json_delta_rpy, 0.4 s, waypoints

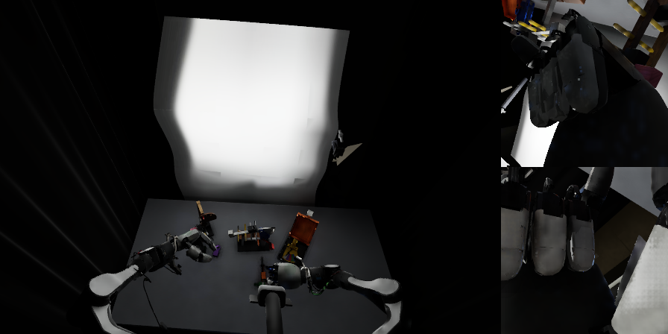R 355 -72 61, -10 42 -90, 9 -90 -43, 34, tips 31 105 75, 33 45 81, 25 75 10, 40 75 -2, 55 74 -17. L 406 189 168, -6 -99 13, 88 -11 -46, 44, tips 33 -109 71, 34 -39 74, 16 -73 11, 30 -72 -4, 44 -72 -18. Camera -44 45 1166, 68 1 -73, 5 -100 3

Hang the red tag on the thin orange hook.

{"right": {"position": {"x": -8.7, "y": -6.5, "z": -3.6}, "rotation": {"roll": 3.9, "pitch": 19.9, "yaw": -31.0}, "grip": 0.44, "thumb": {"thumb_x": 0.0, "thumb_y": 0.3, "thumb_z": 0.1}, "index": {"index_x": 0.0, "index_y": 0.2, "index_z": 0.0}}, "left": {"position": {"x": 0.5, "y": 0.1, "z": -0.8}, "rotation": {"roll": 0.1, "pitch": -0.3, "yaw": -0.3}, "grip": 0.45, "thumb": {"thumb_x": 0.1, "thumb_y": 0.3, "thumb_z": 0.0}, "index": {"index_x": 0.0, "index_y": -0.7, "index_z": -0.2}}}
